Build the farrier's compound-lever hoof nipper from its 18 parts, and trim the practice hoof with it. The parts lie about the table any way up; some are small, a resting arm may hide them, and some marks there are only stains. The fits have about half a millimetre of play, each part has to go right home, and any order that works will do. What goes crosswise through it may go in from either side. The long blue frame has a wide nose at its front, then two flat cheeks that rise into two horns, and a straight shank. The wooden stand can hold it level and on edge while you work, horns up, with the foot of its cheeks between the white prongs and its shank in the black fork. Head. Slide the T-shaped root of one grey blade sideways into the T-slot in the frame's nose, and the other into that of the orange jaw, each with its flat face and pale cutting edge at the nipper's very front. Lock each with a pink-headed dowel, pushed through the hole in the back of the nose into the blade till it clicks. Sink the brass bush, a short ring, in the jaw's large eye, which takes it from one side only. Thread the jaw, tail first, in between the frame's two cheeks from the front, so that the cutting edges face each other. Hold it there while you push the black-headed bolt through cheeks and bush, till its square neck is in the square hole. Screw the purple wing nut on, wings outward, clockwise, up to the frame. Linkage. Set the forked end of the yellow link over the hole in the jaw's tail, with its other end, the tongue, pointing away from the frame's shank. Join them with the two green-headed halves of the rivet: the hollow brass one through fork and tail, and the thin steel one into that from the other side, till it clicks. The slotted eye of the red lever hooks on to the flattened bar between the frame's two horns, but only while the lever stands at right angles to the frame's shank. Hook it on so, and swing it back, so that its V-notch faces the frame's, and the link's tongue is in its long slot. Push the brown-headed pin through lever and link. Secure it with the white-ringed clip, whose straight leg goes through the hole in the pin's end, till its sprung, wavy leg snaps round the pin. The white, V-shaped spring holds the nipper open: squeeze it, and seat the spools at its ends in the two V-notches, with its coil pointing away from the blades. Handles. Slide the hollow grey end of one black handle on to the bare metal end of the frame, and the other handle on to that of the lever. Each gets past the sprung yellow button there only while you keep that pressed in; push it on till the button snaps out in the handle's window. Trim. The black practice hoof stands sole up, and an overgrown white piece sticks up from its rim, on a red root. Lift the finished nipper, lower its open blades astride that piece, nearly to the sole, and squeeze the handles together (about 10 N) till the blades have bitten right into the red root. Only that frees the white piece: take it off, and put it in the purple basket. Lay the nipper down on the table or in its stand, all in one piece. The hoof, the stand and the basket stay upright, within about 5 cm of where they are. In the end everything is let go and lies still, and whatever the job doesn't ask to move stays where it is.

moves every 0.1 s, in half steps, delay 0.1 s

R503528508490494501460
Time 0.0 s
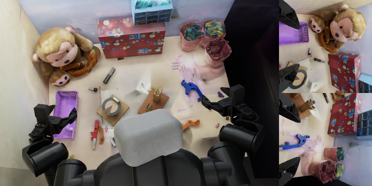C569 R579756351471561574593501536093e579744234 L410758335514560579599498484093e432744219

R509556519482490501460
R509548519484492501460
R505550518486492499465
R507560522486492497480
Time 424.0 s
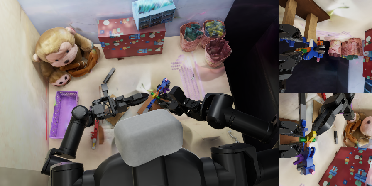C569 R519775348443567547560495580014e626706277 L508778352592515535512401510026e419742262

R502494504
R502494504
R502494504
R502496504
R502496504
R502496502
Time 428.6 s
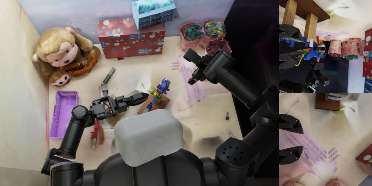C569 R566793382482597517555495583035e610704304 L508778352592515535512401510026e419742262

R521526521503502486500
R521522519503504488500
R513520513503502490500
R513514513503502490500
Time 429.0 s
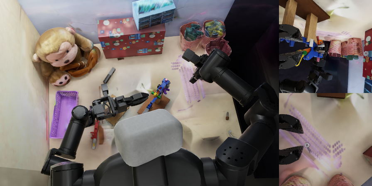C569 R571798386491598519556489582035e606706307 L508778352592515535512401510026e419742262

R509512509503502492500
R505510508502502494500
R508510507
R506510504502500496500
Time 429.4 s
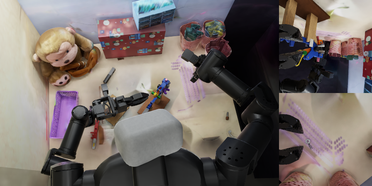C569 R573800388496598521556485581035e604707308 L508778352592515535512401510026e419742262

R506508506502500494500
R504510504
R502508502500500498500
R504502502501458488500
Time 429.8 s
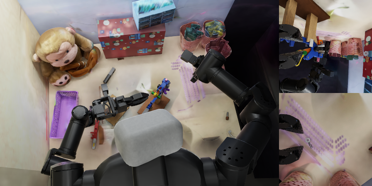C569 R574802389499598522556482581035e604706308 L508778352592515535512401510026e419742262

R500502502501412478500
R508504493500396472500
R513504491500398472500e529474490
R512502495500398474500e521482491
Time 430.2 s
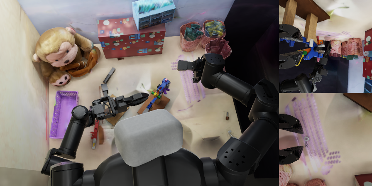C569 R573801390498597523497477597035e608701308 L508778352592515535512401510026e419742262

R512504497500400474500
R518502499502400474500
R514500503502400474500
R514498505502400474500
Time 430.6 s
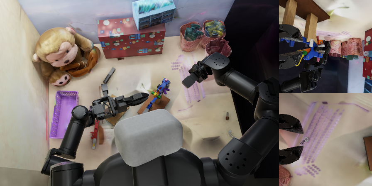C569 R573802389498597523427483566035e609696309 L508778352592515535512401510026e419742262

R506496506502400474500
R507496508501444484500e477492521
R505496508500486496500e492504503
hold
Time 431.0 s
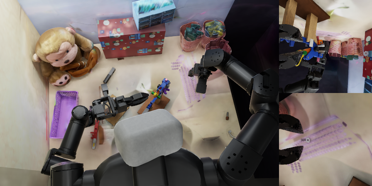C569 R574802390499597523402495518035e604693314 L508778352592515535512401510026e419742262

hold
hold
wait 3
R498518504502502498500
R496534506
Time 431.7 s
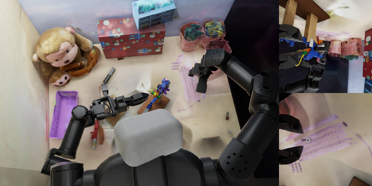C569 R574802390499597523402495519035e604694314 L508778352592515535512401510026e419742262

R494536502500500496500
R500530502
R500524504
R502522504
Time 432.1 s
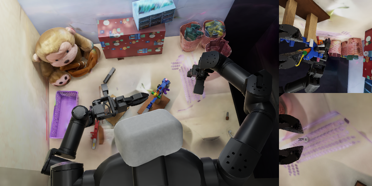C569 R574808391501597524402496519035e601697315 L508778352592515535512401510026e419742262

R502518502
R502516500
R500512500
R500512500
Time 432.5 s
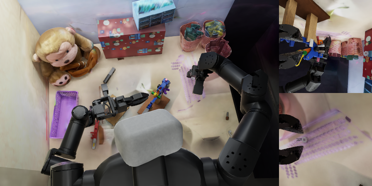C569 R574811392501597524402496520035e598698316 L508778352592515535512401510026e419742262

R500512500
R500514500
R500510500
R500504498500500500464
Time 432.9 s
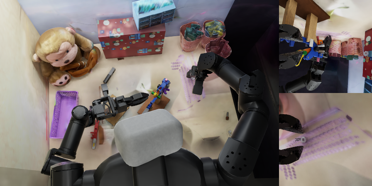C569 R574813393501597524402496520035e596699317 L508778352592515535512401510026e419742262

R500502498500500500464
R500502498500500500474
R500502498500500500484
R500502498500500500484
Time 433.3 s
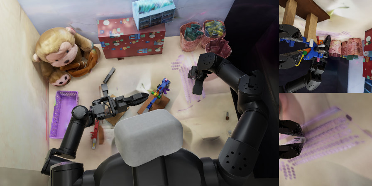C569 R574813393501597524402496520017e597699317 L508778352592515535512401510026e419742262

R500502498500500500484
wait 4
R500488498 L500470498502502498500
R500476498 L498440494504502494500
R500466502 L496424496507502492500
R497472508 L496454496502502494500
R492454501501502514490 L499434492507504488500
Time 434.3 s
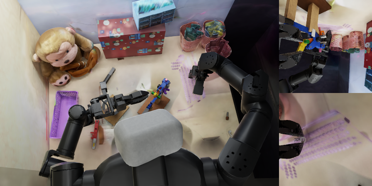C569 R574810392501597524402496519017e600697316 L508767351593510534508401508026e417741260

R489432491498506528490 L499404488509506483500
R494440496500508528490 L499398490511506485500
R492466497502506524490 L499420490509504489500
R489484489501506522490 L501426490509504489500
